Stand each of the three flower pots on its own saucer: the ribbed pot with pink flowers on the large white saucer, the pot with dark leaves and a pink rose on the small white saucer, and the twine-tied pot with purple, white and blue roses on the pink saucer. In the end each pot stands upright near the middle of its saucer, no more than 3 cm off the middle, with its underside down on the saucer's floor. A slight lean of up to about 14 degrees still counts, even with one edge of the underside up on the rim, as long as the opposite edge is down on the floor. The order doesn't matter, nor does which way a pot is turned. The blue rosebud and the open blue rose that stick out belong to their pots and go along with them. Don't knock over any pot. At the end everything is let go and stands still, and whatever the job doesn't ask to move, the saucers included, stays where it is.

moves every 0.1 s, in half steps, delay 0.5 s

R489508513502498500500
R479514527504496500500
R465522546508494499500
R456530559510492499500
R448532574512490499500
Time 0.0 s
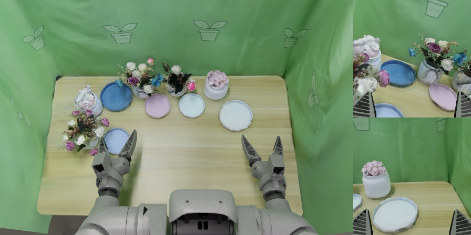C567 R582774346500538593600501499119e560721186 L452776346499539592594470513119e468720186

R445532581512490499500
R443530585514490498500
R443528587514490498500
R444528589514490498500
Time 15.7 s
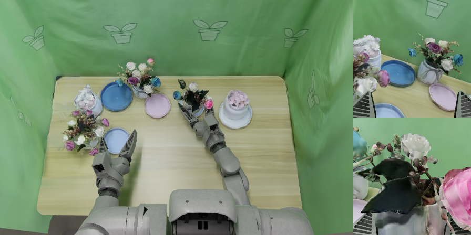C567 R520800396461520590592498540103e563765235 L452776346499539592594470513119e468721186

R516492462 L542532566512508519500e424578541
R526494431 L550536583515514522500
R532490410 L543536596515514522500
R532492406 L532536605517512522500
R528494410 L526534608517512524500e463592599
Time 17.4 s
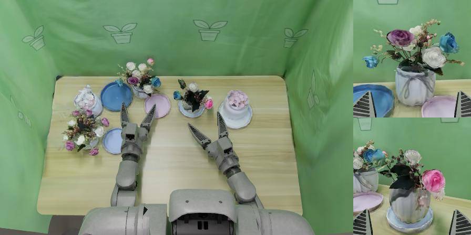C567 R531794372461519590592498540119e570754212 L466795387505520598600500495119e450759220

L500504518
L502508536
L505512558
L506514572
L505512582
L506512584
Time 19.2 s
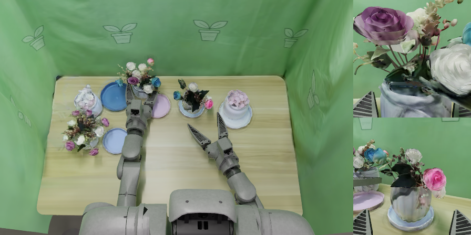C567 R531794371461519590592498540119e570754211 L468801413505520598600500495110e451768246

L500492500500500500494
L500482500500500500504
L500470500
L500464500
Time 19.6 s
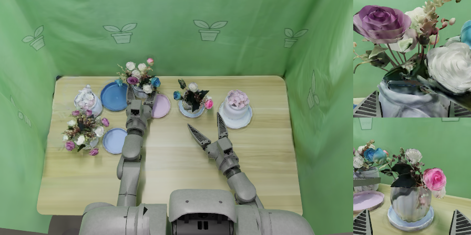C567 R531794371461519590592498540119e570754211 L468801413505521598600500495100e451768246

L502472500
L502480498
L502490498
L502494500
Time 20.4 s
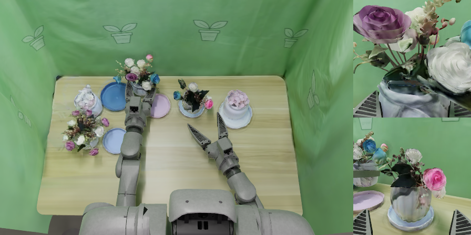C567 R531794371461519590592498540119e570754211 L468794413505521598600500495100e451768245

hold
hold
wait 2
L515500486500508500500
L527500471500514500500
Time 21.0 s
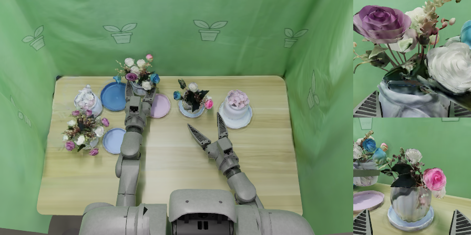C567 R531794371461519590592498540119e570754211 L468794413505521598600500495100e450768244

L541502451500522500500
L551502438500528500500
L551506436500528502500
L547508438500526502500
L533508454500518500500
L519506470500512500500
L509510487
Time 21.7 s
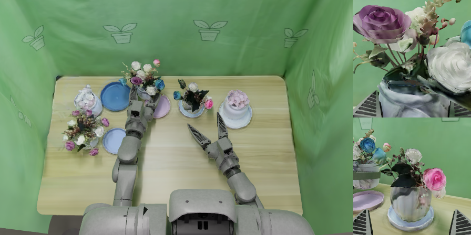C567 R531794371461519590592498540119e570754211 L476794406517521596598500482100e447766240

L500516498
L498520500
L500514502
L500508502
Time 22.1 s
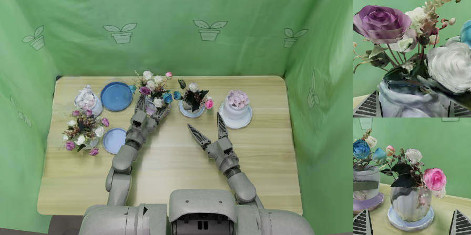C567 R531794371461519590592498540119e570754211 L485796396532521592594501467100e441763234

L500506502
hold
hold
hold
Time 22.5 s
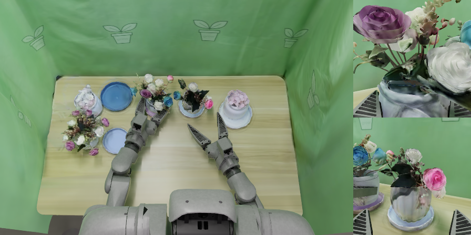C567 R531794371461519590592498540119e570754211 L485799395534521592594501465100e440763233

hold
L502498500502500498521
L502498500502500498521
L500502500500500500514
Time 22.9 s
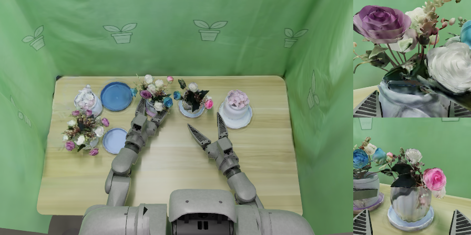C567 R531794371461519590592498540119e570754211 L485800395534521592594501465100e440763234

hold
hold
hold
hold
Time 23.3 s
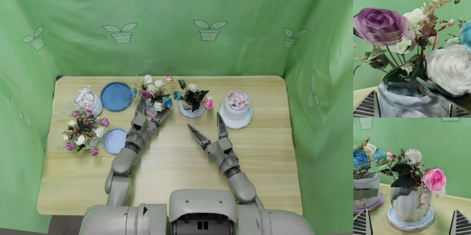C567 R531794371461519590592498540119e570754211 L485800395534520592594501465112e440763234

L494496481
L486492461
L472486433
L468482413
L468484411
L470488415
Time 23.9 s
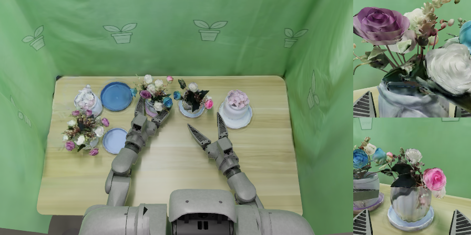C567 R531794371461519590592498540119e570754211 L485800394534520592594501465119e440762232

L478492434
L484494449
L489496475
L495498491
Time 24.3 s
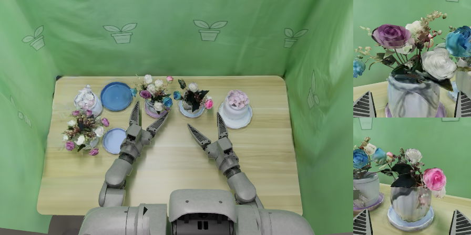C567 R531794371461519590592498540119e570754211 L480796382534520592594501465119e438756222

hold
hold
hold
hold
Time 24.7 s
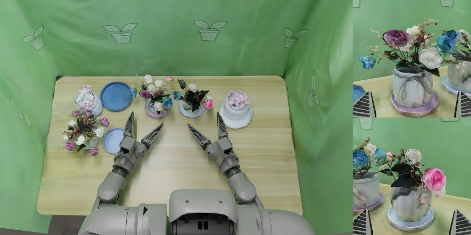C567 R531794371461519590592498540119e570754211 L476794370534520592594501465119e437749211

hold
hold
hold
hold
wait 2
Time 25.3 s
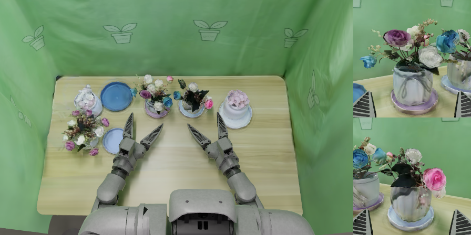C567 R531794371461519590592498540119e570754211 L476794370534520592594501465119e437748210

hold
hold
hold
hold
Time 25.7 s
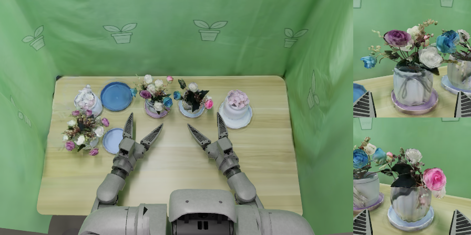C567 R531794371461519590592498540119e570754211 L476794370534520592594501465119e437748210

hold
hold
hold
hold
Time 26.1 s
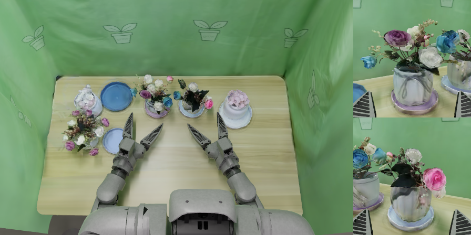C567 R531794371461519590592498540119e570754211 L476794370534520592594501465119e437748210

done
